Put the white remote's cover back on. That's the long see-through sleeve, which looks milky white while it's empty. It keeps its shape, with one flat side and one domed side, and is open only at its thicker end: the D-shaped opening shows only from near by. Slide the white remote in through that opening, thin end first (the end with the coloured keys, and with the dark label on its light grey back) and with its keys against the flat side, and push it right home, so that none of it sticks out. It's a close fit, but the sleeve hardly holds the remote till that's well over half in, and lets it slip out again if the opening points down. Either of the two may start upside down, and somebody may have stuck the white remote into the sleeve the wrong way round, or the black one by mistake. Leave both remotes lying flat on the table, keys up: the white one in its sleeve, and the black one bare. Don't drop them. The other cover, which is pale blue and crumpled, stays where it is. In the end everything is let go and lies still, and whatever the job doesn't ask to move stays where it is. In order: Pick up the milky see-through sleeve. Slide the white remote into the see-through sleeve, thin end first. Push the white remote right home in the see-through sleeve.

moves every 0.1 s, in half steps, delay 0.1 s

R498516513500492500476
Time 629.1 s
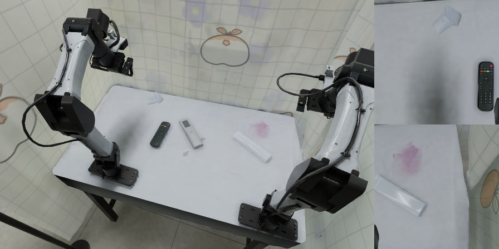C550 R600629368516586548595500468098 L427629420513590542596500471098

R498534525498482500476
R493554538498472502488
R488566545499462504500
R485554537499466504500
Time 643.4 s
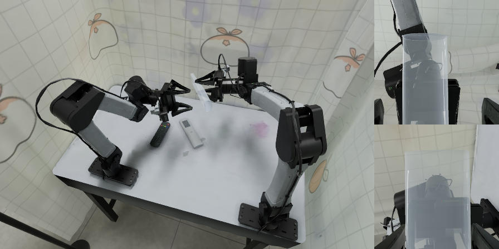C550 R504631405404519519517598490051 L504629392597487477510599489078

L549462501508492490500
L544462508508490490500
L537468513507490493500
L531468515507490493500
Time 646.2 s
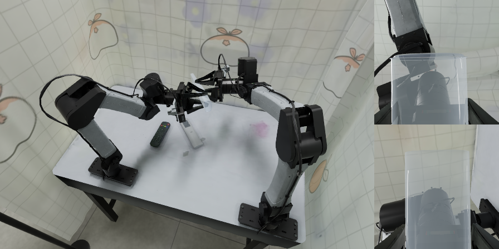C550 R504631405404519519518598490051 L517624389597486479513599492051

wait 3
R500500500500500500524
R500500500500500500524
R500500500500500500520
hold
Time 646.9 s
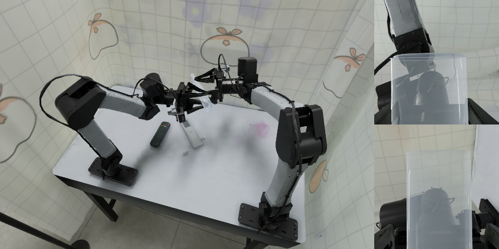C550 R504631405404519519518598490073 L518624389597486479512599492051

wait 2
R524498496 L498500500
R548496493 L498500502
R559504491507502495500 L491498516498498498490
R570508491517506491500 L485498527
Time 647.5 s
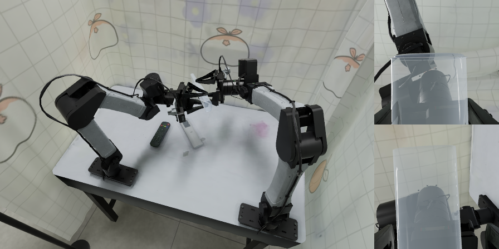C550 R506633404404521517519597485073 L518624389597486479512599491051

R551532491527508481500 L472496548495492497490
R535556493531512472500 L460490570493486495490
R524560496524510473500 L467488563495486497490
R512568498525510469500 L468502557486492503490
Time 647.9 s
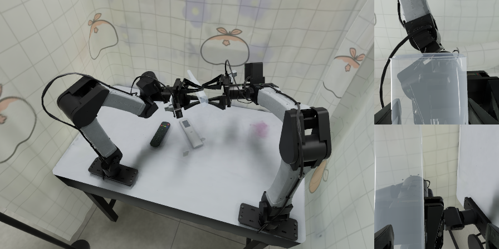C550 R512641403407530522528595490074 L513623398597483485516598492051

R503568495528510464500 L462508556486494503490
R503560493524508467500 L464510549486496503490
R492556491528506464500 L462512546485498505490
R488556490531506460500 L458512546485498505490
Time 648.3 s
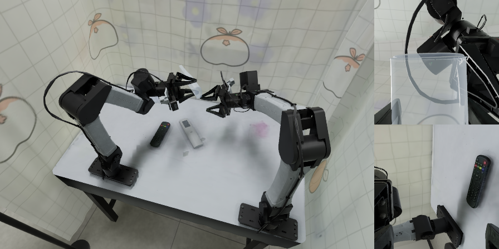C550 R512653402413542527542590497074 L507623406598481490518598490051

R492544489524504467500 L466510537487498505490
R494546489524504465500 L475512527487500505490
R494548489527504460500 L477512520489500504490
R490560477530504454500 L481510518491500504490
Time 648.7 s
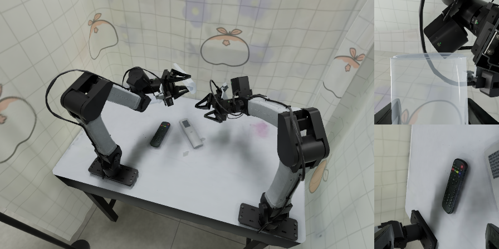C550 R508664399422554531558581504074 L502623412598481493518598487051

R492560479532502451500 L488510510492502503490
R503554481533502449500 L493510505494502503490
R507552484535502449500 L495510505494502503490
R513546483536502451500 L495508505494500503490
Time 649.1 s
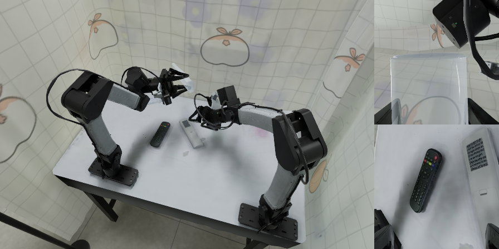C550 R504676394435568536575564514074 L501623413598482493517597486051

R517542483536500451500 L495508505494500503490
R523538482535500449500 L497506505
R525534481536498451500 L498506502
R525516491528500464500 L498506502
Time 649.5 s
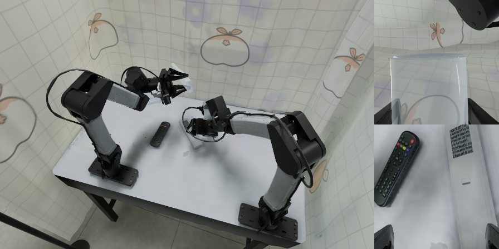C550 R503686389451576543587543525074 L501624413598482494517597484051

R528510495526500465500 L500504502
R527506493526500467500
R524508487525500469500
R524506489523500471500
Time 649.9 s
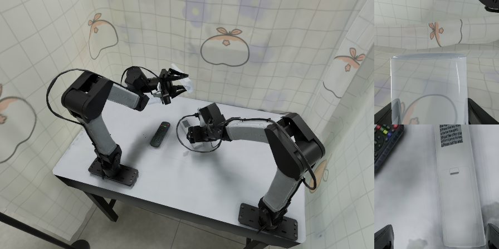C550 R505691386462579548592526530074 L501624414598483494516597483051

R526500495522500476500
R526498495520500476500
R523496494520500478500
R521494492520498478500
